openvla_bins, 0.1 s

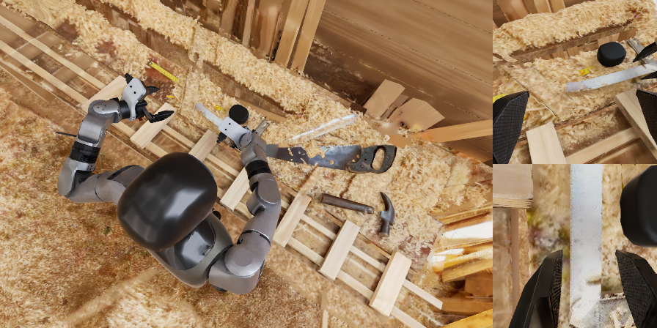R -31 -94 999, -30 -25 92, 59 -81 -3, 39. L -233 -179 857, 72 -32 61, 56 80 -24, 81. Camera 952, 0 -28 -96

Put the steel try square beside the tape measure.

128 128 124 127 128 128 124 128 128 128 128 128 128 255
